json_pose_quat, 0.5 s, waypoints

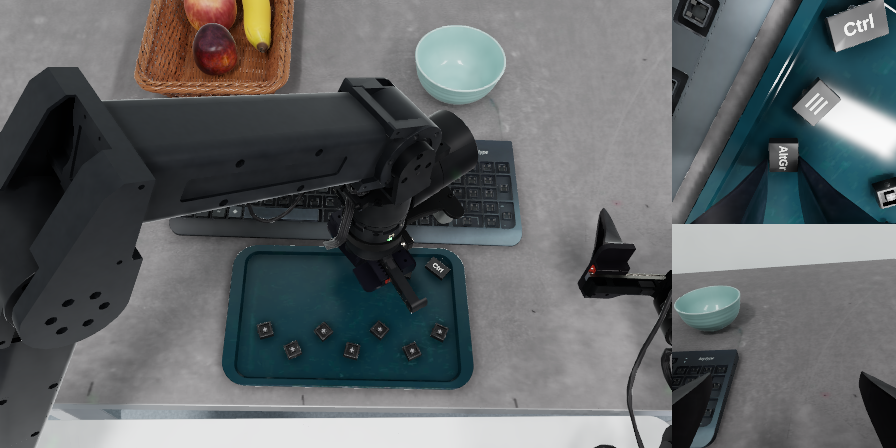R 239 -304 127, 97 0 -24, -2 -100 -7, 88. L 239 -31 23, 0 1 -100, -88 -47 -1, 15. Camera -33 5 623, 48 0 -87, -1 -100 0
{"right": {"position": [0.239, -0.304, 0.127], "rotation": [0.020, -0.787, 0.027, -0.615], "gripper": 0.088}, "left": {"position": [0.239, -0.031, 0.023], "rotation": [0.005, -0.856, 0.517, 0.003], "gripper": 0.015}}

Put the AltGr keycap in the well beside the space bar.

{"left": {"position": [0.241, -0.029, 0.035], "rotation": [-0.001, -0.916, 0.402, -0.015], "gripper": 0.008}}
